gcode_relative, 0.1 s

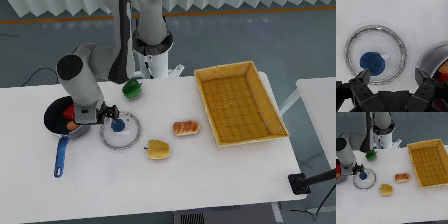R 530 -249 109, -1 0 -100, -11 -99 0, 78. Camera 926 -50 882, -45 6 -89, 14 99 0

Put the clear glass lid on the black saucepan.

G91 G1 X1.3 Y6.9 Z-2.4 A-0.1 B0.0 C-3.7 S78.4
